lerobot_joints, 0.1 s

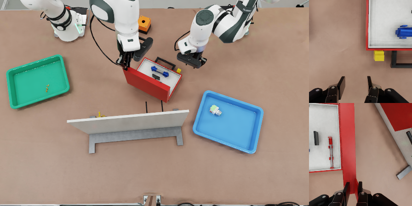R joints 73 5 -21 -119 -14 125 -1, 381 -107 233, 21 -13 -97, 85 -46 24, 20. L joints -43 -1 -4 -153 2 151 -19, 289 226 87, 0 0 -100, -49 -87 0, 44. Camera 850 35 1043, -33 -1 -94, 0 100 -1
{"right_j1.pos": 72.5, "right_j2.pos": 5.1, "right_j3.pos": -20.6, "right_j4.pos": -119.2, "right_j5.pos": -14.2, "right_j6.pos": 125.3, "right_j7.pos": -0.6, "right_grip.pos": 22, "left_j1.pos": -43.1, "left_j2.pos": -1.1, "left_j3.pos": -4.2, "left_j4.pos": -153.0, "left_j5.pos": 1.6, "left_j6.pos": 151.3, "left_j7.pos": -19.4, "left_grip.pos": 50}

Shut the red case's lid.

{"right_j1.pos": 76.4, "right_j2.pos": 3.2, "right_j3.pos": -18.3, "right_j4.pos": -122.3, "right_j5.pos": -22.0, "right_j6.pos": 124.8, "right_j7.pos": 10.3, "right_grip.pos": 22, "left_j1.pos": -43.1, "left_j2.pos": -1.1, "left_j3.pos": -4.2, "left_j4.pos": -153.0, "left_j5.pos": 1.6, "left_j6.pos": 151.3, "left_j7.pos": -19.4, "left_grip.pos": 50}
